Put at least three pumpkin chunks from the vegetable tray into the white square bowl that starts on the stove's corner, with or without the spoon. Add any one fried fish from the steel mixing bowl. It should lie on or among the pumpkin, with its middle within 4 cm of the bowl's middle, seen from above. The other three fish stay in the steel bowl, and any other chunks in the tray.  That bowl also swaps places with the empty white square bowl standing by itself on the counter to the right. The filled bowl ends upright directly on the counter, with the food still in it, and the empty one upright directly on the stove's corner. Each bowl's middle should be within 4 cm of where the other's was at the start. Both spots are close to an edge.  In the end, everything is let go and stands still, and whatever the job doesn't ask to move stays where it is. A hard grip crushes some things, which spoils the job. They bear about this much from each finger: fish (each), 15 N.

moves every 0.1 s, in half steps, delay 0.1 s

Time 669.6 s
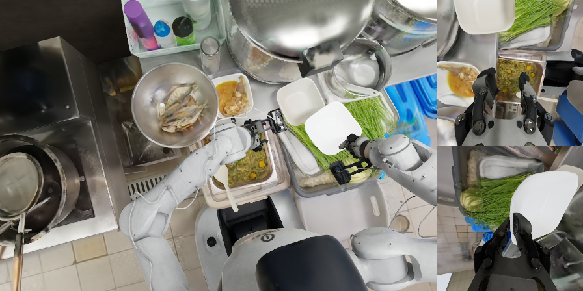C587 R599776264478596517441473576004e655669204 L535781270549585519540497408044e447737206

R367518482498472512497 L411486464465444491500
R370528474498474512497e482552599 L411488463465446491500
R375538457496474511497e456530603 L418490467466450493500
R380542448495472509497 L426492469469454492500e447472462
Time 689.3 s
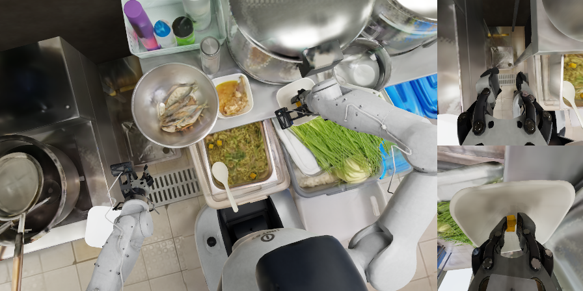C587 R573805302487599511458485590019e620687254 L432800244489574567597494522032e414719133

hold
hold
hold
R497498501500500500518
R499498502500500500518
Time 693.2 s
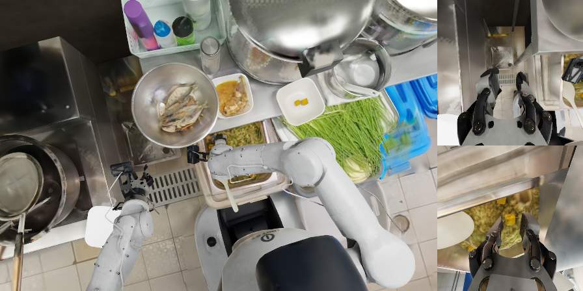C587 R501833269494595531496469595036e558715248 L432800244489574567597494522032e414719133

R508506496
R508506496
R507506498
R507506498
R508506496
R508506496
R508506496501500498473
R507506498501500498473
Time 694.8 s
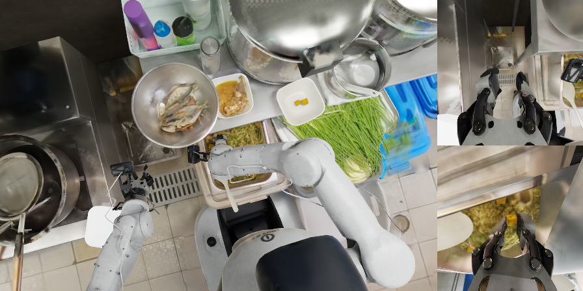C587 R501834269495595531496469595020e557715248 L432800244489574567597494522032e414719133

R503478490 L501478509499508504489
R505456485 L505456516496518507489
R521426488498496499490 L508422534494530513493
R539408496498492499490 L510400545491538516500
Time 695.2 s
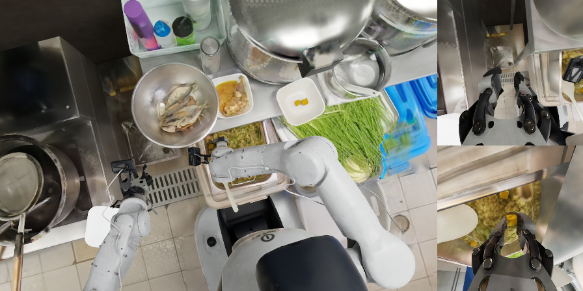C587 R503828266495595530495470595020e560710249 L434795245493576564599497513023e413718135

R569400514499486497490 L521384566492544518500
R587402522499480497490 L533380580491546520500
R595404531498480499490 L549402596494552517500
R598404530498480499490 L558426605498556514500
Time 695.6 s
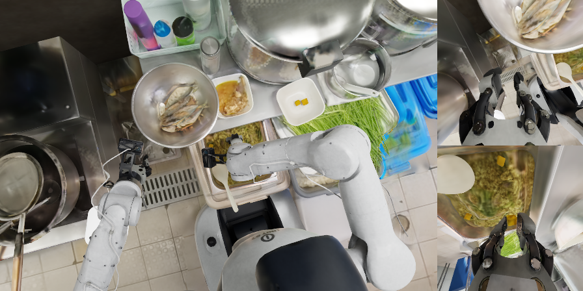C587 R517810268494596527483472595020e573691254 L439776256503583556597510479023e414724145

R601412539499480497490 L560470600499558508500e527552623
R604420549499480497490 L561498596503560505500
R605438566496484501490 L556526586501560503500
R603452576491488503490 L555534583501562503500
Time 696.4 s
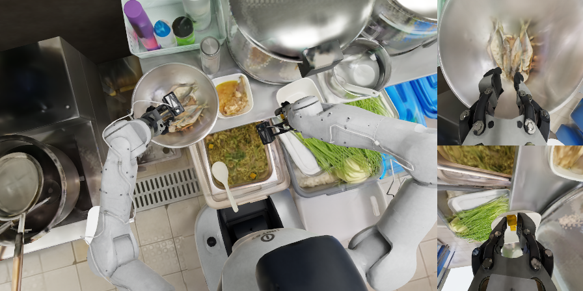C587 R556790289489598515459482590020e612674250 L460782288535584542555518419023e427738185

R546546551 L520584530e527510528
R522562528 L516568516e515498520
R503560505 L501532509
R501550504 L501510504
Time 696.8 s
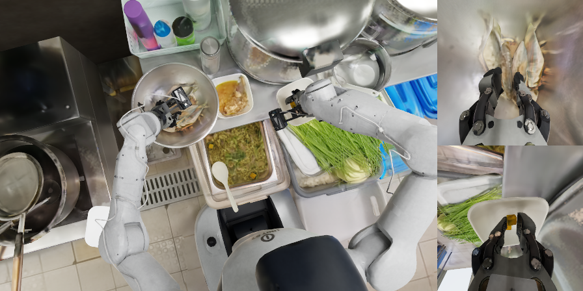C587 R567799300487599511458485589020e616682253 L464799295535584541554517418023e434740192

R497526503e501524509
R497506503e506512502 Le494492500
R496496505 Le494492500
R498496506
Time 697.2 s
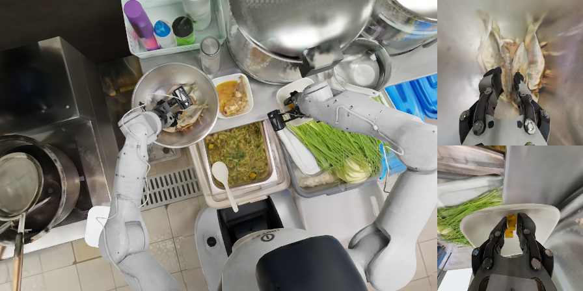C587 R566805300487599511458485589020e616686255 L465799295536584541554517418023e434740193

R498496506
R498496506
R499498504
hold
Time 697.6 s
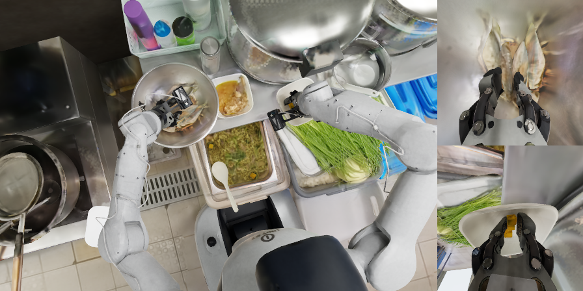C587 R566804301487599511458485589020e616686255 L464799296535584541554517418023e434739193

hold
hold
hold
R500500500500500500518 L500502500
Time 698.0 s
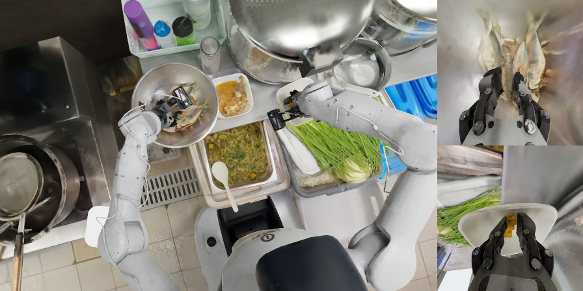C587 R566804301487599511458485589020e616686255 L464799296535584541554517418023e434739193

R500500500500500500518 L500506500
R500500500500500500514 L500510500
L502510501
L502510501e491484501
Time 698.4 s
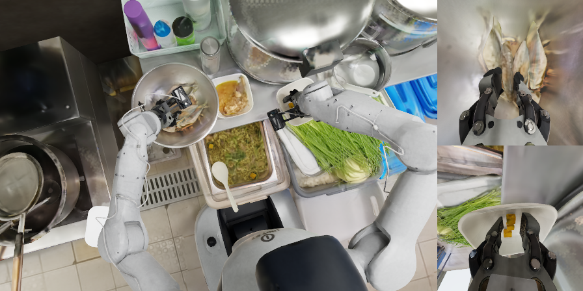C587 R566804301487599511458485589036e616686255 L464800296535584541554517418023e434739193

L503512499e489482503
L494510498
L496510499
L497512501
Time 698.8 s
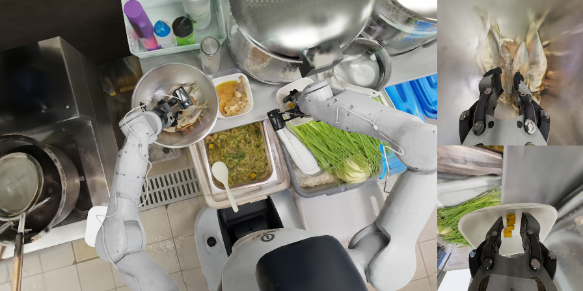C587 R566804301487599511458485589036e616686255 L465801296536584541554517418023e433737193

L498512499
L501512498e495488503
L501514498e492486504
L499516497
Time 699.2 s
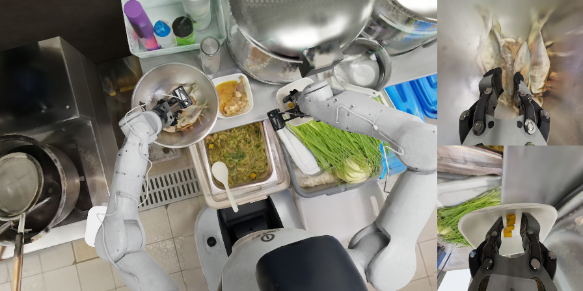C587 R566804301487599511458485589036e616686255 L465802297536584542554518418022e433736194

L497516497
L497518495
L497520495
L500518494
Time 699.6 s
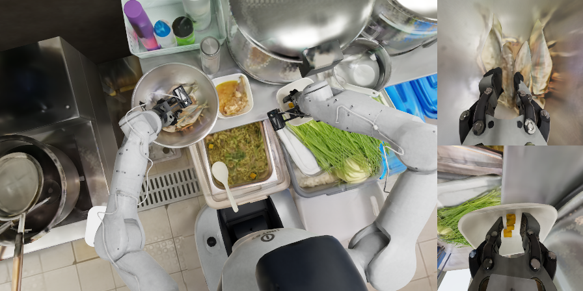C587 R566804301487599511458485589036e616686255 L464803298536583542554518418022e433735195

L501516492e496492501
L501516492e494490500
L499514489
L499514489
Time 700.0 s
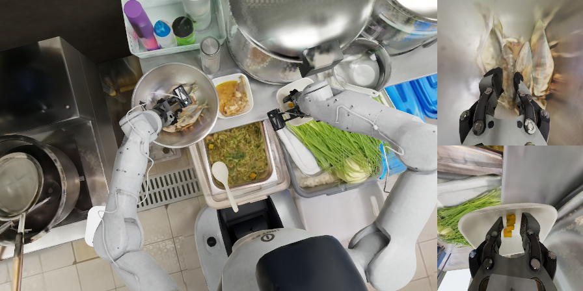C587 R566804301487599511458485589036e616686255 L464804298536583542555518418021e432734195

L501514490
L501514490
L499514489
L499514489
R501476496 L501516492498502499495
R502452494 L501520492498502499495
R518426485501504503500 L499522491497500501493
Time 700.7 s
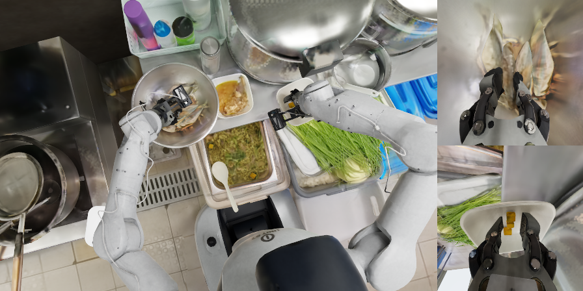C587 R566801301487599511458485589036e618684253 L464804298536583543555518418019e432734195

R536412474503508503500 L499522489497500503493
R574428459507522511500 L499522489495500503494
R603452450511536518500e660506397 L499520489496502501495e499490504
R622474441505538518500e670546379 L499518489e497488503
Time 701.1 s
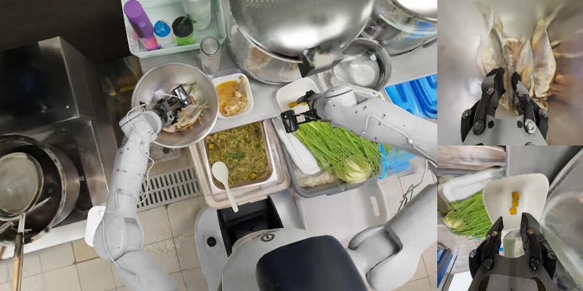C587 R578787295485597517469479593036e633678242 L464804298536583543555518419013e432734195

R614480443498534520500 L498518487
R605482455492530518500 L500516487
R594484463491526516500 L500516487
R575484478496520511500 L499516489
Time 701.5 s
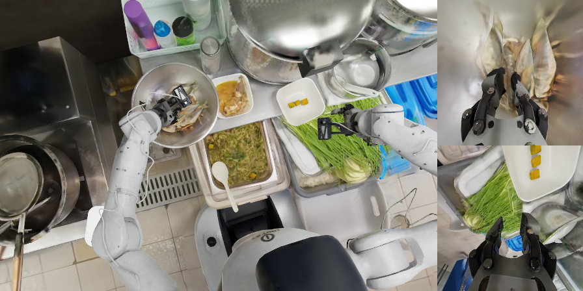C587 R602784284478596518494480598036e659686219 L464805298537583543555518418011e432732196

R563488481498516508500 L499516489
R533492488497508503500 L500516487
R514498496 L500516487e497494501
L499516489e497494501
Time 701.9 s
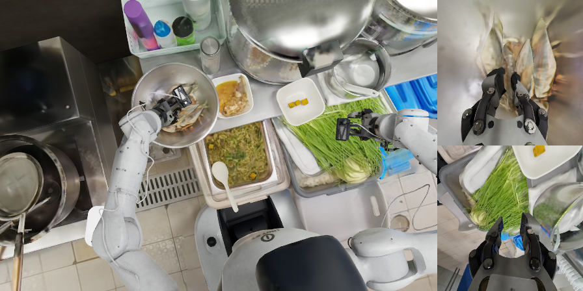C587 R612782281475595518503483598036e661681210 L464805298537582543555518418011e432732196

L499516489
L499516489
L499516489
L500516487
L500516487
L500488494
L501458498
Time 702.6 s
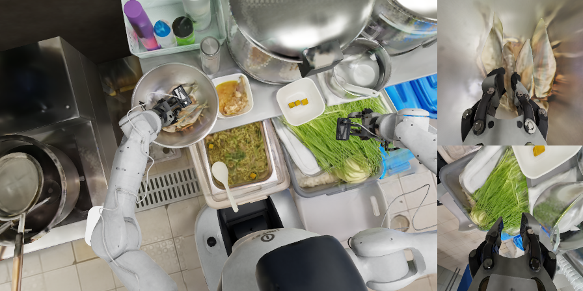C587 R612782281475595518503483598036e661681210 L464804298537583542555518418011e431730196

L500438500
L503428503
L505408497
L508386494
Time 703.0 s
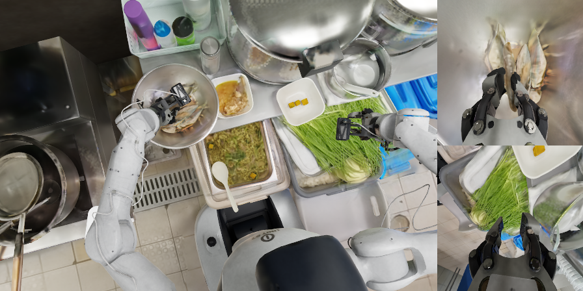C587 R612782281475595518503483598036e661681210 L464794297536584540555516418010e429726196

L542380493497494495500
L575390489492488491500
L619434484487486483500
L640472485482482479500
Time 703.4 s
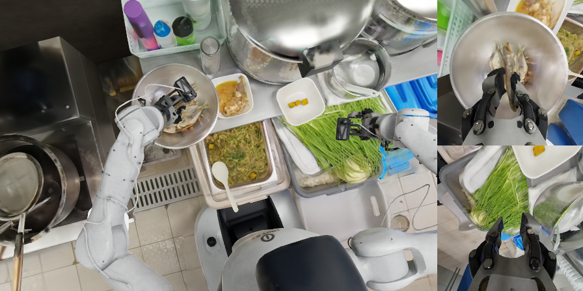C587 R612782281475595518503483598036e661681210 L474773294537584539562508422010e427720196

L650496480476480477500e548536539
L647498481478480478500e555542539
L650500484479478474500
L649504488478480476500
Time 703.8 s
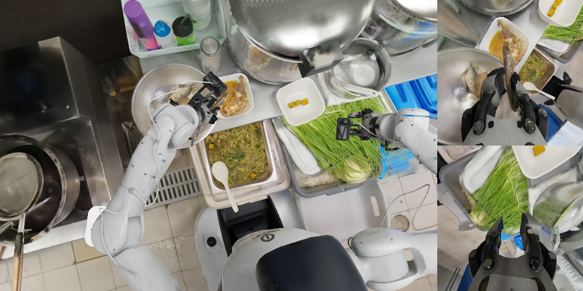C587 R612782281475595518503483598036e661681210 L503771291544584532574486434010e436725203

L647510494494482485500
L645512501510482495500
L650520499519484500500
L649524502524486504500e589544523
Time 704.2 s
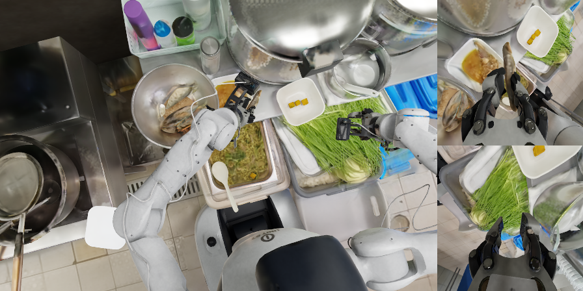C587 R612782281475595518503483598036e661681210 L531772292545580540582480447010e449730210

L649528502524486504500e604544522
L651528503523484501500
L636540515522486503500
L629552523520488504500
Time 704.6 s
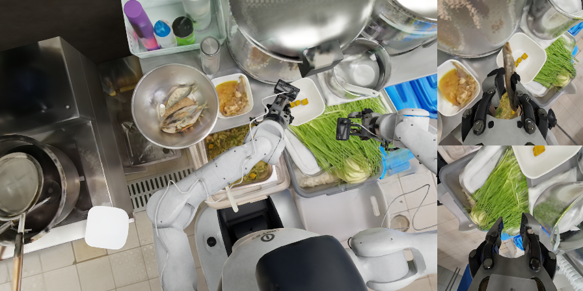C587 R612782281475595518503483598036e661681210 L560777296537571560589491455010e469737214

L583568536510492503500
L548574541
L512566535
L507550517
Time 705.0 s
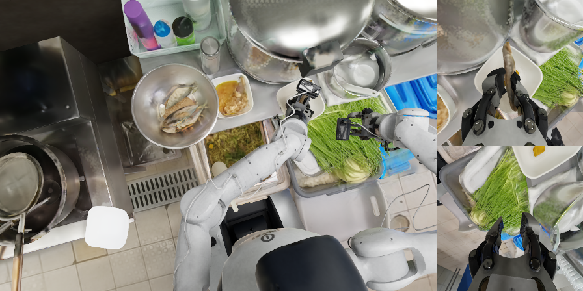C587 R612782281475595518503483598036e661681210 L575790304533567566591496458010e489740214

L506536506
L504534501
L505522497
L504508495
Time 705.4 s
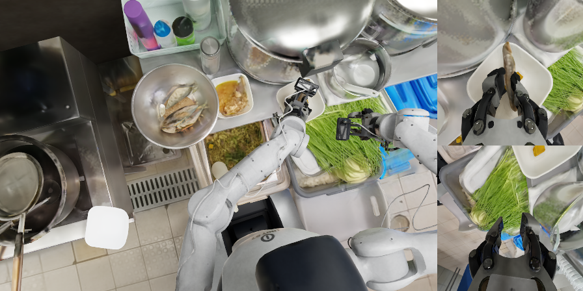C587 R612782281475595518503483598036e661681210 L575797306533568566591496459010e494741213

L505500497
L505500497
hold
L505500497
L503500497
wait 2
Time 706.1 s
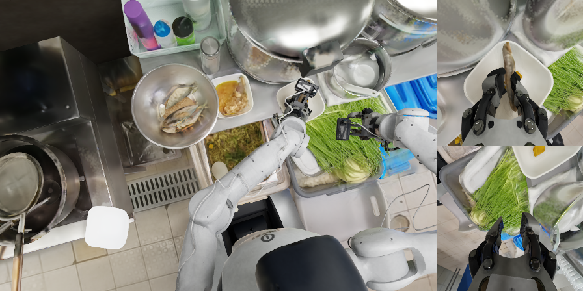C587 R612782281475595518503483598036e661681210 L576797305533568566591496459010e494741213

hold
hold
L499500502500500500527
L499500502500500500527
L500500500500500500518
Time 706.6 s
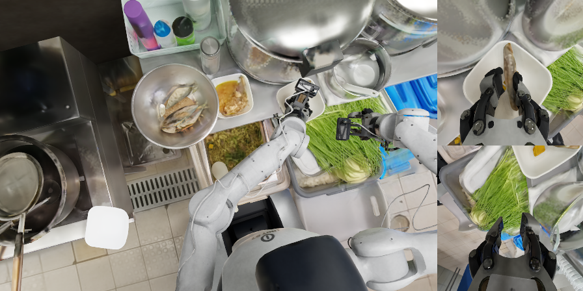C587 R612782281475595518503483598036e661681210 L576797305533568566591495459026e494741213

hold
L497480495
L493462489
L485440476
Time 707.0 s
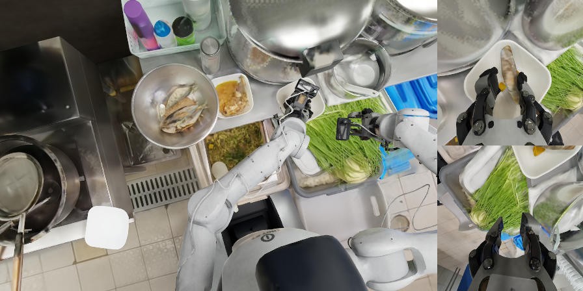C587 R612782281475595518503483598036e661681210 L576797304533568565591495459036e493741213

L478428463
L463432439498502493500
L448442420497502489500
L439450411498502493500
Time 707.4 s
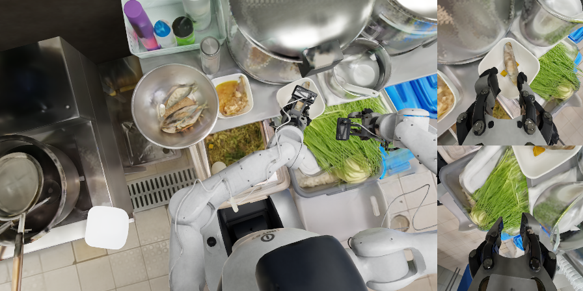C587 R612782281475595518503483598036e661681210 L569783294534568565591493459036e478741214

L446450407
L456448416503502503500
L460450430504500506500e452496486
L471458446504502506500e470502488
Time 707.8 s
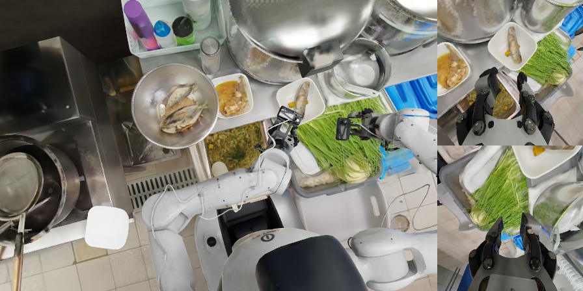C587 R612782281475595518503483598036e661681210 L558775279535568564591492460036e462741211

L480470458
L489484477
L496492494
hold
